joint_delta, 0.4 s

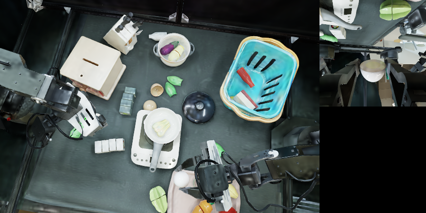R joints 20 -14 46 -28 0 29, -149 -70 167, -29 78 -55, -94 -34 1, 37. L joints -5 -18 38 -1 61 127, -19 183 137, -3 -17 -99, -66 -74 14, 54. Camera -116 -11 714, 26 4 -96, 15 -99 0

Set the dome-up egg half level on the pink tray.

R513680595604212312493 L513517594503492585501
